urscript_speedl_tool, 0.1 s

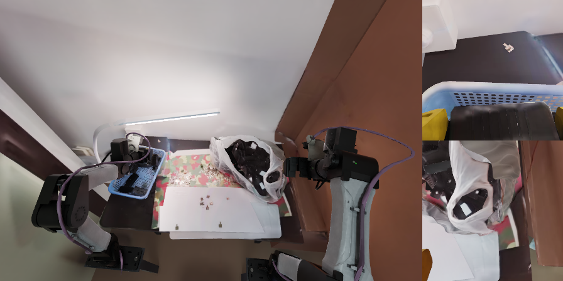R 327 544 311, 5 88 47, 99 0 -11, 94. L -340 750 540, 13 57 81, 99 1 -16, 76. Camera 851, 1 78 63, 100 -2 0

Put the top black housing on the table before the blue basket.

speedl(in_tool([0.000, 0.000, 0.000, 0.00, 0.00, 0.00]), a=5) # right
rq_move(0) # right
speedl(in_tool([-0.004, 0.000, 0.003, 0.05, 0.00, -0.01]), a=5) # left
rq_move(80) # left
